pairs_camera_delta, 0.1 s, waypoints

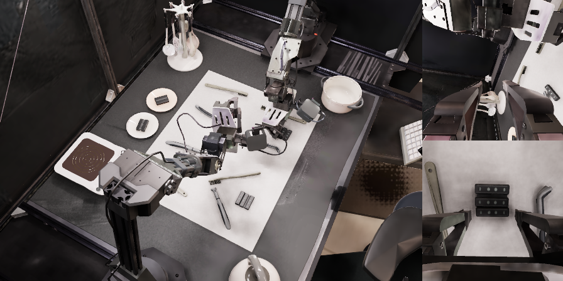R 203 -33 1195, 16 63 76, -49 72 -50, 54. L 66 -95 1057, 32 -67 67, 17 74 65, 28. Camera 989, 0 -56 -83

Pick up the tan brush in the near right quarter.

R: position x=-1 y=-24 z=-9 rotation rx=-2.3 ry=-5.2 rz=+0.0 grip=-19 | L: position x=+1 y=+0 z=+0 rotation rx=+0.7 ry=+0.1 rz=-0.1 grip=-1
